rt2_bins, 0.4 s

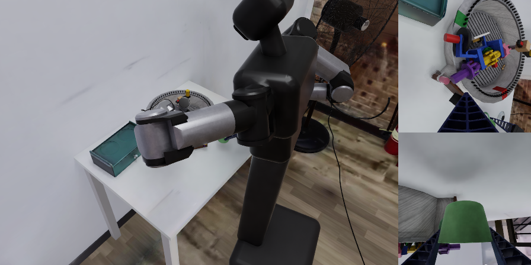R 176 -71 91, 53 48 -70, -69 73 -2, 66. L 335 76 182, 37 -54 -76, 3 -81 59, 0. Camera -151 858 1044, 31 -65 -70, -90 -44 1

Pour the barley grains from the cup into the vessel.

0 126 127 120 126 128 128 194 128 128 128 128 128 128 255
